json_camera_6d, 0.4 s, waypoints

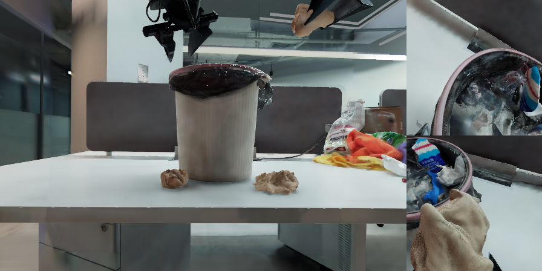R 225 -225 428, -33 46 82, 93 1 37, 42. L -54 -192 513, -18 50 85, 83 -39 40, 50. Camera 112, 2 -100 -1
{"right": {"position": [0.225, -0.225, 0.428], "rotation": [-0.162, -0.886, 0.435, 0.929, 0.012, 0.371], "gripper": 0.042}, "left": {"position": [-0.054, -0.192, 0.513], "rotation": [-0.530, -0.776, 0.342, 0.829, -0.391, 0.400], "gripper": 0.050}}

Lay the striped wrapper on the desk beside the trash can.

{"right": {"position": [0.225, -0.225, 0.428], "rotation": [-0.162, -0.886, 0.434, 0.928, 0.012, 0.371], "gripper": 0.000}, "left": {"position": [-0.011, -0.200, 0.545], "rotation": [-0.483, -0.811, 0.330, 0.874, -0.426, 0.232], "gripper": 0.050}}
